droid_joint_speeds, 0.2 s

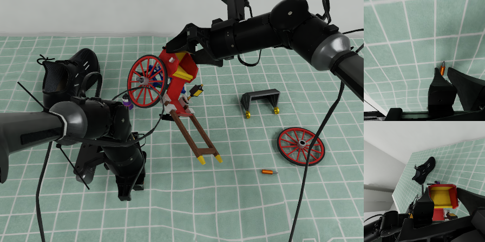R joints 20 125 -120 56 52 -17, 499 42 207, 32 80 -51, 43 -60 -67, 72. L joints -24 106 -62 -10 44 -105, 306 141 14, 1 -14 -99, 100 -3 1, 22. Camera 12 52 577, 63 -1 -77, -1 -100 1

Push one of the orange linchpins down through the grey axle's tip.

[0.00, 0.00, 0.00, 0.00, 0.00, 0.00, 0.68, -0.01, -0.04, -0.01, 0.04, 0.00, -0.01, 0.82]
